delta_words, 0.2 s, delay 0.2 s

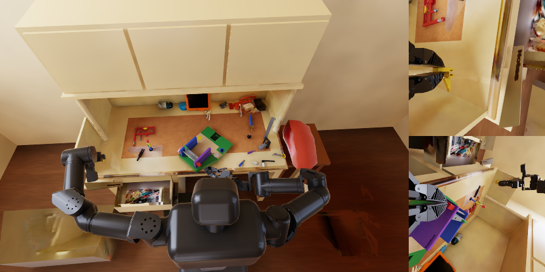R -1 1151 535, -86 17 48, 35 -50 80, 0. L -629 1159 622, -9 87 48, -98 1 -19, 9. Camera 1249, -1 83 55, 100 1 0

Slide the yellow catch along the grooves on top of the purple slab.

R right 17 up 7 away 8 tipright 1 L right 3 up 6 away 2 tipaway 0 close 9
